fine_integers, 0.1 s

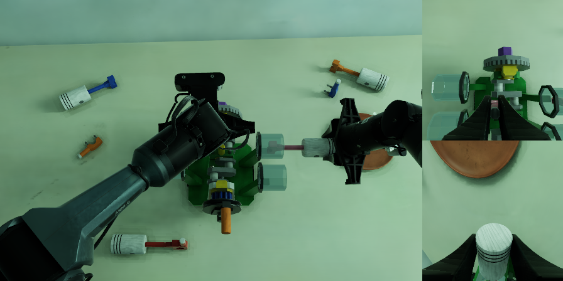R 359 -230 118, 25 27 -93, -97 2 -26, 40. L 369 19 195, 47 -3 -88, -2 -100 2, 10. Camera 18 12 855, 44 0 -90, -2 -100 -1
35871,-23001,11800,-19658,19394,120,3962,36907,1938,19461,30208,-196,7574,1046

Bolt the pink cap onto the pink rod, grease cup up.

36026,-22358,12096,-19653,19245,-231,0,36906,1940,19463,30209,-195,7573,0
